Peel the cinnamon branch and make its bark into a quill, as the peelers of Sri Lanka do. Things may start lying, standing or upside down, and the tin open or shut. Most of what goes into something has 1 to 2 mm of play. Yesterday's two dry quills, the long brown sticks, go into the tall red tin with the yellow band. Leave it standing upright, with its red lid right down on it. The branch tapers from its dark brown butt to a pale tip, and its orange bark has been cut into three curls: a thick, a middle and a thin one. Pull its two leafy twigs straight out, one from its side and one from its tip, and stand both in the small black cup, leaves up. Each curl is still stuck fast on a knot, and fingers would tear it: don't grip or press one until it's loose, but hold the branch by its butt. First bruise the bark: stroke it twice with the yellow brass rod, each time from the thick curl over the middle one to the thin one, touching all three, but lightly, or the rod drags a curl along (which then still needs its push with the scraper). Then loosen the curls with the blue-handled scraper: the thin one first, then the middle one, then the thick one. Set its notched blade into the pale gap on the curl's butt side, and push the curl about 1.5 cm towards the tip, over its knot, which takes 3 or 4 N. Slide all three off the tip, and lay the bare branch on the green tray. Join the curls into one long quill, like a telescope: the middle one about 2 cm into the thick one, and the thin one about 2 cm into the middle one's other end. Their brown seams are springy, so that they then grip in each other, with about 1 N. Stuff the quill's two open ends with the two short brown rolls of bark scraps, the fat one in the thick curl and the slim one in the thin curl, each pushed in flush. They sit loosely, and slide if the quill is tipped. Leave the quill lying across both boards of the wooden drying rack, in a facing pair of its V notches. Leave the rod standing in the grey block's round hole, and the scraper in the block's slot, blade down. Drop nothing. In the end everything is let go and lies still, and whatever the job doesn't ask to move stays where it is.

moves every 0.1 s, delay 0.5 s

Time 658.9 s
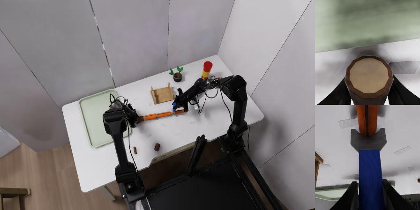C558 R521804433437577487519499402022 L466823421544589508480501598034

R505500500
R505500500
R504500500
R503500500
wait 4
R499497499
R499494499
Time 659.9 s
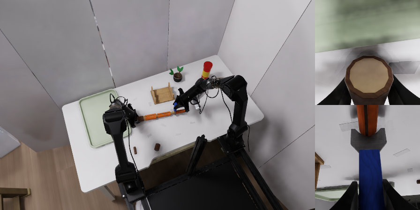C558 R523804433438577487519499402022 L466823421544589508480501598034

R495487498
R490480498
R475479495
R460480493
R464484493
R462490494
R461494495
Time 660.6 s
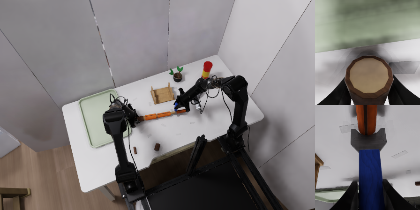C558 R524803433439578487520500402022 L466823421544589508480501598034

R458495496
R465495496
R470496497
R473497498
R474497498
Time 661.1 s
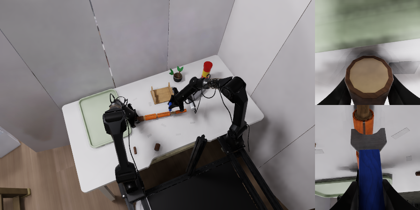C558 R513798430439578486521499402022 L466823421544589508480501598034

R477496498
R480496499
R482496499
R483495499
R486495500
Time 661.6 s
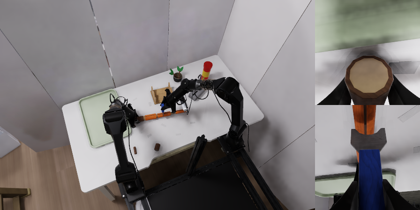C558 R502799428440578486521499402022 L466823421544589508480501598034

R486496500
R485498500
R486498500
R488496500
R490495501
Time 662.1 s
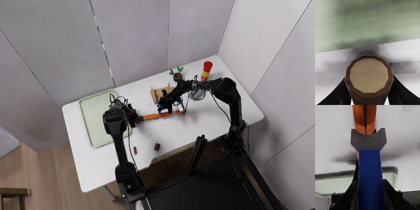C558 R498799427440579486521499402022 L466823421544589508480501598034

R490494501
R491494501
R491494501
R491495501
R491494500
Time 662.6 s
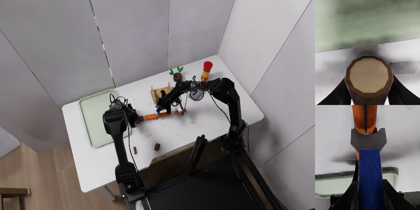C558 R496800427440579486521499402022 L466823421544589508480501598034

R491495500
R491495501
R491494501
R491494501
R491494501
R491494501
R491495501
R493496500
R496498500
R497498500
R497498500
R497498500
R497498500
R497498500
R497498500
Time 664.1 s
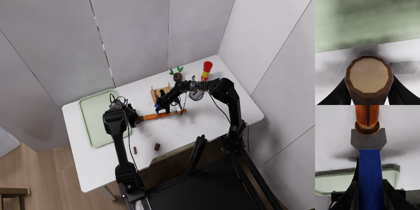C558 R494799427439578487520500402022 L466823421544589508480501598034

R497499500
R498499500
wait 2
R499501500
R499503500
R499506500
R499507500
R500508500501500501490
R501509499
R502510498
R502510498
R502507498
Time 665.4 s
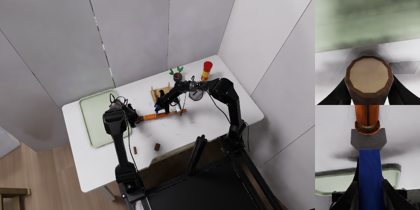C558 R494800427439578487519499402022 L466823421544589508480501598034

R502505497
R500500500
hold
hold
hold
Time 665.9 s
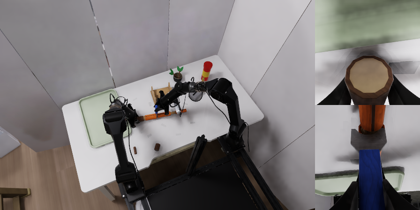C558 R493802428437577489519501402022 L466823421544589508480501598034

R501500500
R503500500
R506501500
R508501500
R510501499
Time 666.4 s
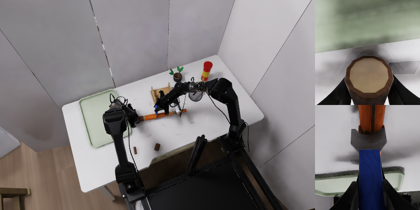C558 R493802428438577489519501402022 L466823421544589508480501598034

R512500500
R513500501
R513500501
R514500501
R515501501
R514501501500499499490
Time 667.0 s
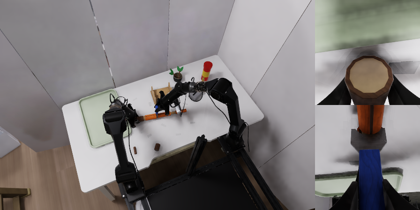C558 R494803428438578488520501402022 L466823421544589508480501598034

R512500501
R509499500
R507499499
R506499499
R505499499
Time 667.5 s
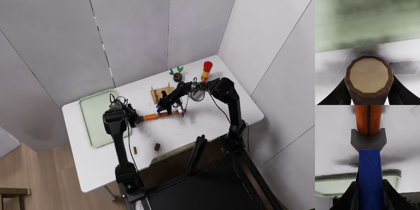C558 R497803428438577488520501402022 L466823421544589508480501598034

R505499499
R505499499
R505499498
R505499498
R504499499
R504499499
R504499499
R504499499
R503499499
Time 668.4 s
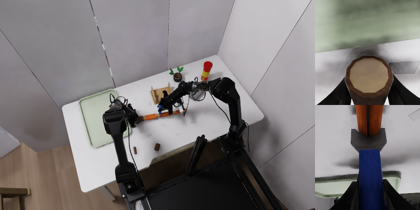C558 R499803429438578488519501402022 L466823421544589508480501598034

R503500499
R503500499
R502500499
R502499499
R502499499
R502499499
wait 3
